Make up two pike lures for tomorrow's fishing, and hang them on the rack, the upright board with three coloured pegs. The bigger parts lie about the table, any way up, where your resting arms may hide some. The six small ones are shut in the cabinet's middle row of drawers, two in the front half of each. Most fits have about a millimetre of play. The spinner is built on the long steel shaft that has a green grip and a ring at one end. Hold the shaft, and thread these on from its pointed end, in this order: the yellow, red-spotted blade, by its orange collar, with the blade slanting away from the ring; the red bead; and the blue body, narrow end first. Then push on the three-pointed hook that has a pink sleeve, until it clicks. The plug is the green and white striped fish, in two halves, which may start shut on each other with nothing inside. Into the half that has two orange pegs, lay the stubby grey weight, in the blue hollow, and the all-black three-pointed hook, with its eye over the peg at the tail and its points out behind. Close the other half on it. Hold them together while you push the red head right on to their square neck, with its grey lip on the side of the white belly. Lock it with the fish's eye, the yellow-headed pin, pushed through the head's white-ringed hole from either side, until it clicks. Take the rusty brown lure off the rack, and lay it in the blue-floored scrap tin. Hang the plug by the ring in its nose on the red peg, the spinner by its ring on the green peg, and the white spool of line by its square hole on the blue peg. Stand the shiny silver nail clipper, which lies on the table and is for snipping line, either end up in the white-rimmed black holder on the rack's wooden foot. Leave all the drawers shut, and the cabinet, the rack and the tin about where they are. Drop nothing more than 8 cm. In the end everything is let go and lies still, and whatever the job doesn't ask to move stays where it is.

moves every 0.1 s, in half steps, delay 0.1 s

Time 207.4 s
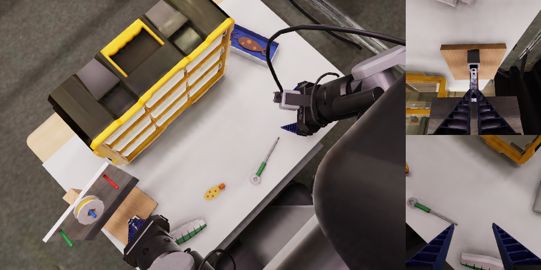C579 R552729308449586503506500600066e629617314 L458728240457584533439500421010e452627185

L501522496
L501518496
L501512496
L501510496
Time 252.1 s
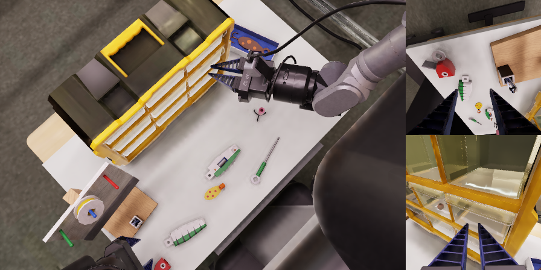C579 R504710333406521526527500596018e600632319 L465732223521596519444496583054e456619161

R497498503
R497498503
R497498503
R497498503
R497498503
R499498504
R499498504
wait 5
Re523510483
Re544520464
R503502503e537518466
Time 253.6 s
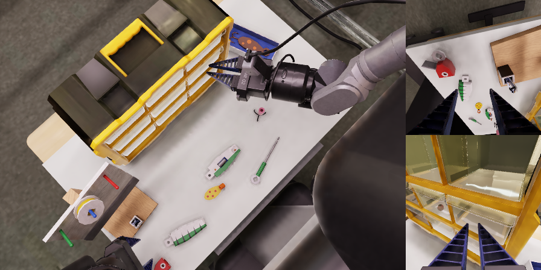C579 R503710333406520526526500597018e601633317 L465732223521596519444496583054e456619161

R504502504
R504502501
hold
hold
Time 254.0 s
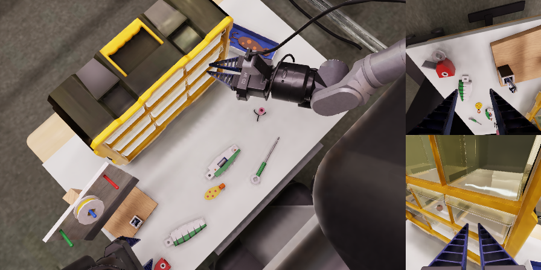C579 R503710333406520527527500596018e606635313 L465732223521596519444496583054e456619161

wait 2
R515502484
R528502469
R536502457
R535500459
R530502465
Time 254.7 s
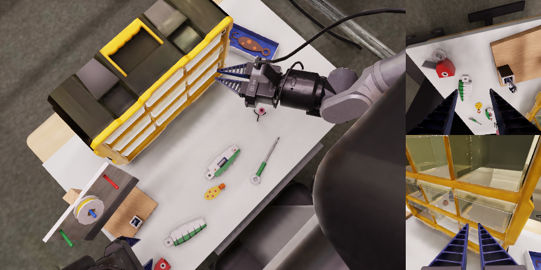C579 R509710328406520527528499596018e609634312 L465732223521596519444496583054e456619161

R523502472
R517502478
R513500480
R512500481
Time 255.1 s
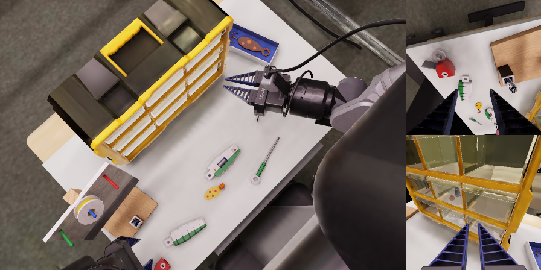C579 R513710324406520527528500596018e613634310 L465732223521596519444496583054e456619161

R511500483
R509502487
R508500488
R508500488
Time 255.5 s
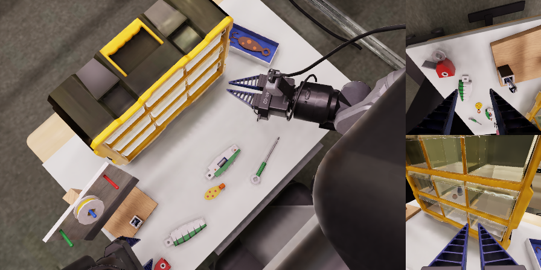C579 R515710322406520527528500596018e614634309 L465732223521596519444496583054e456619161

R508500485
R507502487
R504502493
R501500496
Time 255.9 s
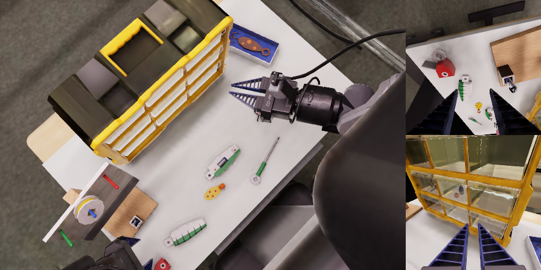C579 R517710320406520527528500596018e615634309 L465732223521596519444496583054e456619161

R501500496
R500502494
R500502494
R498500496
R500500497
R501502496
R501502496
R500500497
R498500496
R500502494
R500502494
R498502496e500500500
R495500493504498498500e499502499
R490500488513494498500e496506496
R482500481518492498500e491510495
R478500480524492495500e487512493
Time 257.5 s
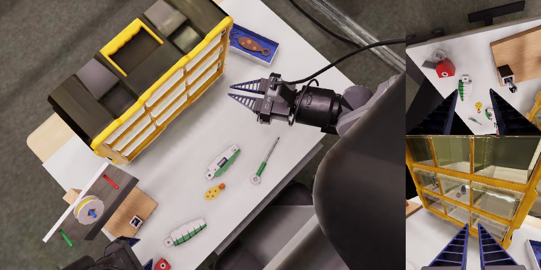C579 R515710319405520526525492597018e615635308 L465732223521596519444496583054e456619161

R473500476528490496500e485514492
R469498469531486496500e481516491
R469498469535486494500e481516491
R463498466539486495500e478518488
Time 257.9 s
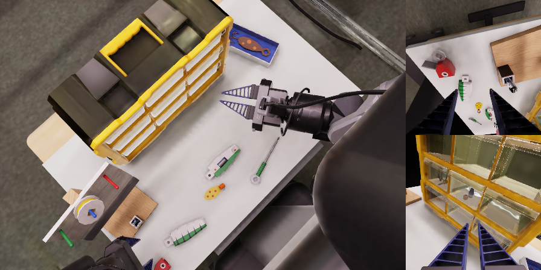C579 R510709314404517523516469594018e611637306 L465732223521596519444496583054e456619161

R462496462542486495500e475520486
R462494462544486497500e475518488
R460492461544484497500e474518487
R458492457548484495500e474516487
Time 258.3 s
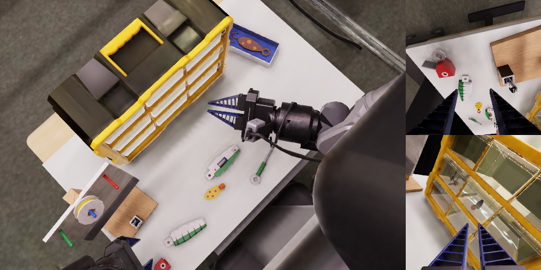C579 R502708307403514518506439579018e606641304 L465732223521596519444496583054e456619161

R458492457548486495500e472516486
R458490457545488498500e474516484
R461488459545488498500e474516484
R463488458545488498500e475512486
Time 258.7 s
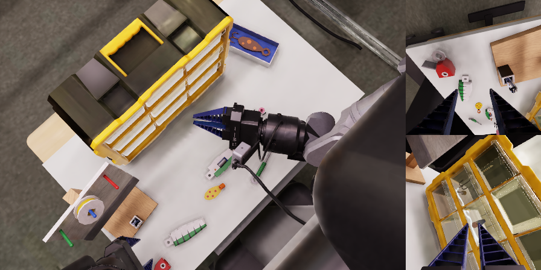C579 R493706298401511513497415552018e601645301 L465732223521596519444496583054e456619161

R464488459541488500500e475512486
R469488460538490500500e477510487
R472490466537492498500e478508488
R473490467531492499500e480508490
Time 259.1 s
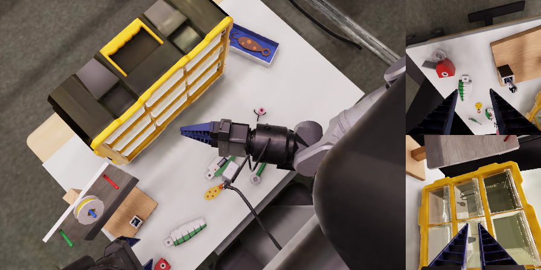C579 R486703291401509508493403522018e596647298 L465732223521596519444496583054e456619161

R478490471527494500500e484506491
R483492477521494500500e487506491
R488494481514496502500e490504493
R493498490508498500500e493502496
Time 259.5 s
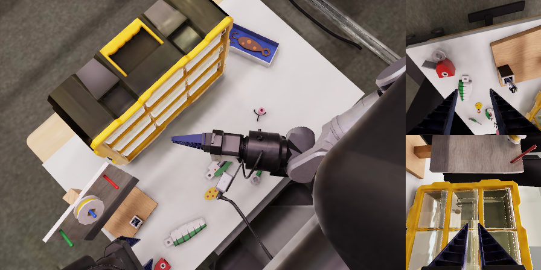C579 R482701286400507506493400503018e594648296 L465732223521596519444496583054e456619161

R497500492e497500500
hold
hold
hold
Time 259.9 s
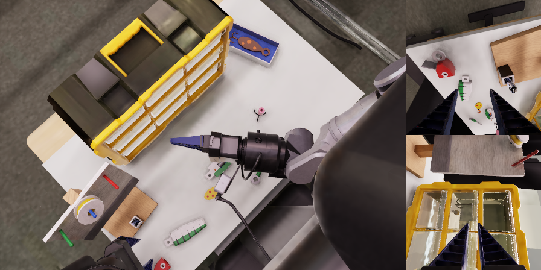C579 R482701285400508505492400500018e593648296 L465732223521596519444496583054e456619161

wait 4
R486500515500500500510
R474500525500500500510
R472500528500500500506
R485500516
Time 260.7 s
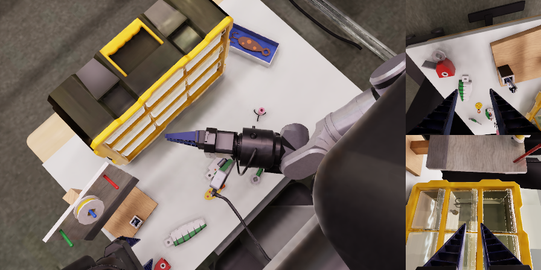C579 R478701288400508505492400500027e590648297 L465732223521596519444496583054e456619161

R488502513
R488502513
R486500515
R489502512
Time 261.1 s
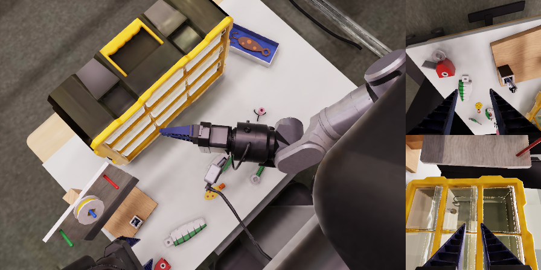C579 R476701291400508505493400500027e588648298 L465732223521596519444496583054e456619161

R491502510
R492502509
R492502509
R490502507
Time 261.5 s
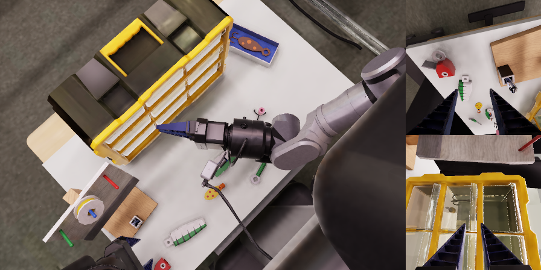C579 R474701293400507505493400500027e586647299 L465732223521596519444496583054e456619161

R492502506
R496500504
hold
hold
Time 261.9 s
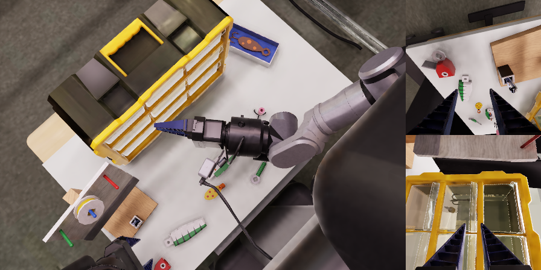C579 R473701294400508505492400500027e585647299 L465732223521596519444496583054e456619161

hold
R489502503
R480504504
R478504504
R486504503
R489502503
